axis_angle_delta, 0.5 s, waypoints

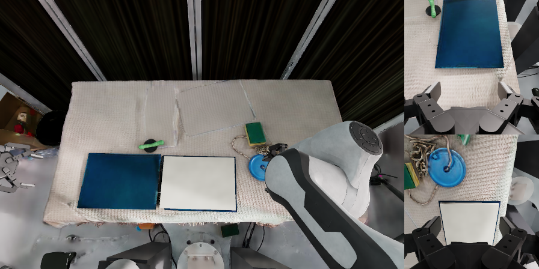R 348 -187 191, -2 26 -96, -100 -4 1, 85. L 322 551 146, 2 -57 -82, -100 -3 0, 85. Camera 195 5 869, 37 2 -93, 6 -100 0

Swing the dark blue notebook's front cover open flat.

done
